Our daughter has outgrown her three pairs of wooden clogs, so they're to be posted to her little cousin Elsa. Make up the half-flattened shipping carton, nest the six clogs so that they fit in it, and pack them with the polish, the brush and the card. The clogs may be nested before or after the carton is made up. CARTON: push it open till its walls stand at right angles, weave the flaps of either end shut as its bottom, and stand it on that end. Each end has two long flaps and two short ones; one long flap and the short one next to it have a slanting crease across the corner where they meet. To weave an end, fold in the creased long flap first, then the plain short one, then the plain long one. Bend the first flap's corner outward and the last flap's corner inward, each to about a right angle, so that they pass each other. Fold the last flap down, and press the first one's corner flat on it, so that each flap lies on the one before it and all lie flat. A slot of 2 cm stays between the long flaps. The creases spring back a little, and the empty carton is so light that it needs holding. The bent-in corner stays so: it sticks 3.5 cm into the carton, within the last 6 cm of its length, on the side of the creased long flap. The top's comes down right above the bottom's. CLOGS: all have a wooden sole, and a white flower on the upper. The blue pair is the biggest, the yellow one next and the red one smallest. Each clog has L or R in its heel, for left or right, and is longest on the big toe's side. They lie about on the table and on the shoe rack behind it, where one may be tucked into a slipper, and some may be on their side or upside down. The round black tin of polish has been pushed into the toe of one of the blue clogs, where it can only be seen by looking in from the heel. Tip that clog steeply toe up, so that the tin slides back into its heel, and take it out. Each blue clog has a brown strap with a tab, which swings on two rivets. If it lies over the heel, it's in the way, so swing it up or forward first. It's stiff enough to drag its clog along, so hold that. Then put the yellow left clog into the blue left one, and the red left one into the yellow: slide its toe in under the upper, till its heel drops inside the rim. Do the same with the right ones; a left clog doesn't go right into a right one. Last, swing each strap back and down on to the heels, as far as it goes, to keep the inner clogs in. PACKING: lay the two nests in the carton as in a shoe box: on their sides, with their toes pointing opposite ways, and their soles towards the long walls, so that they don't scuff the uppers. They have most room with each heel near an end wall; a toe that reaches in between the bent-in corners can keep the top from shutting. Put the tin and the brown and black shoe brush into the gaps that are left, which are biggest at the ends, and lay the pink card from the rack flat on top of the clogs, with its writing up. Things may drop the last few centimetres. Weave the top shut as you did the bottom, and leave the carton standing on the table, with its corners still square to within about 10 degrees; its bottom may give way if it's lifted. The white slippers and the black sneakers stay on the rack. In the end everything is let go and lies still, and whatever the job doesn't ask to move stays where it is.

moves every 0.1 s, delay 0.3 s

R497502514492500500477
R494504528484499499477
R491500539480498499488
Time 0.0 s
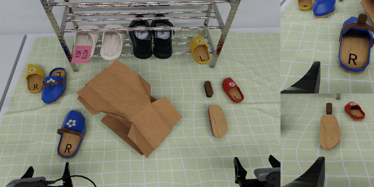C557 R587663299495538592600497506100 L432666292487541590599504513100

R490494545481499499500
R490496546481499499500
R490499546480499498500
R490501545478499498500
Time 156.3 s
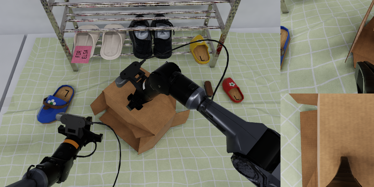C557 R498655346469591527566501575050 L456669335516549586598502481000

R513542483488500489500 L507501529
R513542483488500489500 L518500518501504499500
R513542484488500489500 L529503509500508500500
R513542484488500489500 L539504498499511500500
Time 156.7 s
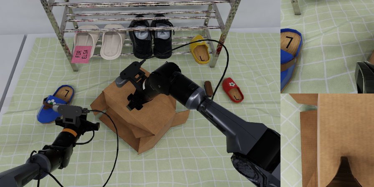C557 R498655346469591527566501575050 L452670345511549587599501487000

R513542484488500489500 L542503490499512500500
R513542484488500490500 L535502489499510500500
R513542483488500489500 L536502497500510500500
R513542484488500489500 L539502504501510500500
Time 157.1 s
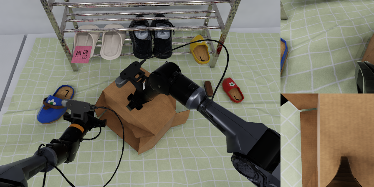C557 R498655346469591527566501575050 L460670347518549585598501479000

R514542484488500489500 L535501507501508499500
R513542483488500489500 L523501506501505499500
R513542484488500489500 L513500504
R513542484488500489500 L499502491500501500500
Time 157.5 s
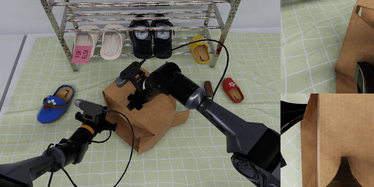C557 R498655346469591527566501575050 L471671346527549583595501469000

R513542484488500489500 L490504479499499501500
R513542483488500489500 L489504478
R513542483488500489500 L487506475498499501500
R513542484488500490500 L486509472497499501500
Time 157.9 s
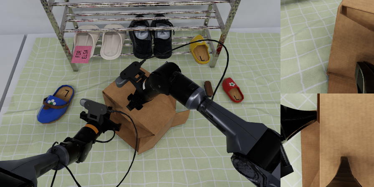C557 R498655346469591527566501575050 L473672345528550582594500467000

R513542484488500489500 L488507478
R513542484488500489500 L494514478495501502500
R514542484488500489500 L498519477494502502500
R513542484488500489500 L500518480494502502500
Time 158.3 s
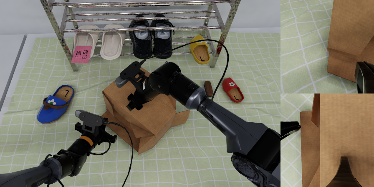C557 R498655346469591527566501575050 L470675335527555579594501467000

R513542484488500489500 L505525484493504503500
R513542484488500489500 L511530489492505503500
R513542484488500489500 L520530503493506503500
R513542483488500490500 L527524517495506502500
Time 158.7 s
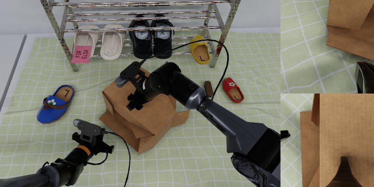C557 R498655346469591527566501575050 L468681328527560575594501466000

R513542484488500489500 L523511520499504500500
R513542484488500489500 L522492521504503498500
R513542484488500489500 L521478519507503496500
R513542483488500489500 L527472526509504495500
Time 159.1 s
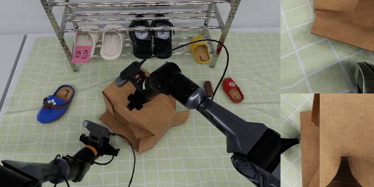C557 R498655346469591527566501575050 L473689329529567569592501461000

R513542484488500489500 L532467533512504494500
R513542484488500489500 L525474526509503495500
R513542484488500490500 L516484516506502497500
R513542484488500489500 L503489497504501498500
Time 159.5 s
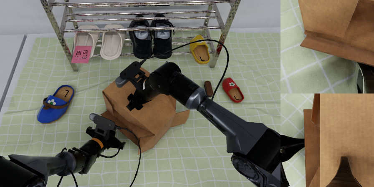C557 R498655346469591527566501575050 L479686335532563571591501458000

R513542484488500489500 L495489485503500498500
R513542484488500489500 L491490477503500498500
R513542484488500489500 L491495481
R513542484488500489500 L492497483501500499500
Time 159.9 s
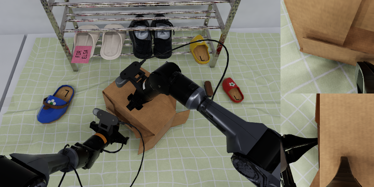C557 R498655346469591527566501575050 L481682337534560572590501457000

R513542484488500489500 L492497485500500499500
R513542483488500490500 L492497486
R513542483488500489500 L493497488
R513542484488500489500 L494498490500499500500
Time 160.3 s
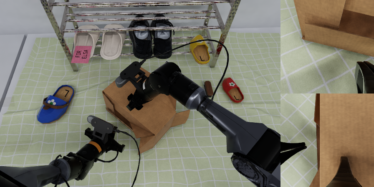C557 R498655346469591527566501575050 L478681330534560573590501457000

R513542484488500489500 L494498492
R513542483488500489500 L495498493
R513542483488500489500 L494500493
R513542484488500489500 L494500494
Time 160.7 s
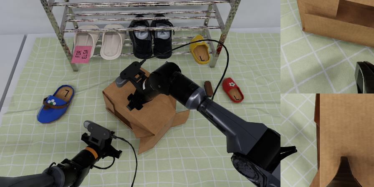C557 R498655346469591527566501575050 L476681325535560572590500457000

R513542484488500489500 L495500495
R513542483488500489500 L497499497
R513542484488500489500 L498498499
R513542483488500489500 L499498501
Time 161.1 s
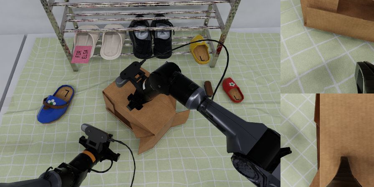C557 R498655346469591527566501575050 L475681322534560572590500457000

R513542483488500489500 L500497502
R513542484488500489500 L500498502
R513542484488500490500 L499498502
R513542483488500489500 L500498502
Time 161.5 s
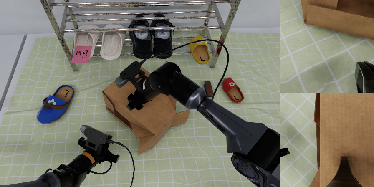C557 R498655346469591527566501575050 L475681322534561572590500457000

R513542484488500489500 L500498501
R513542484488500489500
R513542484488500489500
R513542483488500489500 L511500490500505500500
R513542483488500489500 L522500479499511500500
R513542484488500490500 L523501477499511500500
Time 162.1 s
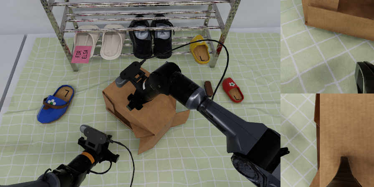C557 R498655346469591527566501575050 L474681322534560572590500457000

R513542484488500489500 L526501473499513500500
R513542484488500489500 L529503469498515501500
R513542484488500489500 L526502473499513500500
R513542484488500489500 L527503472498513501500
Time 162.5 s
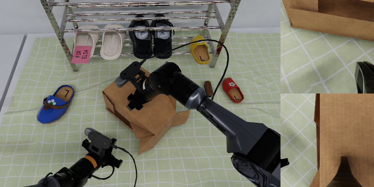C557 R498655346469591527566501575050 L480680317541559569586501449000

R513542484488500489500 L528503469498514501500
R513542483488500489500 L524502473499513501500
R513542484488500489500 L524503472498513501500
R513542484488500489500 L527504470498514501500
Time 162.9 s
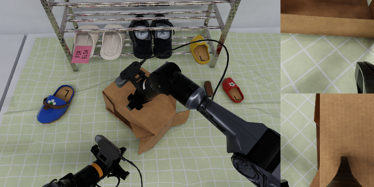C557 R498655346469591527566501575050 L489680309551560562577500437000

R513542484488500489500 L524504473498513501500
R513542483488500489500 L528504487499510501500
R513542483488500489500 L534504500500507500500
R513542484488500489500 L531503517500502500500
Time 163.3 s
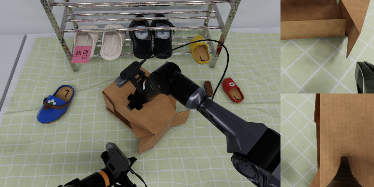C557 R498655346469591527566501575050 L498680300560559554567500426000

R513542484488500489500 L523501529501497499500
R513542483488500489500 L503500535500491499500
R513542484488500489500 L487501538500488500500
R513542484488500489500 L483502530499489501500
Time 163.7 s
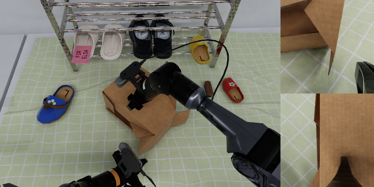C557 R498655346469591527566501575050 L507680302563559550562500422000

R513542483488500489500 L491503532500491500500
R513542483488500489500 L499503538500492500500
R513542484488500489500 L502503535500493499500
R513542484488500489500 L502502523500495500500
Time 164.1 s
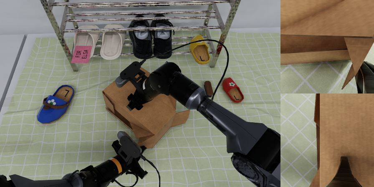C557 R498655346469591527566501575050 L505679312559557557570500428000

R513542484488500489500 L500501513500497500500
R513542484488500490500 L491499496
R513542483488500490500 L482497484
R513542484488500489500 L482498483
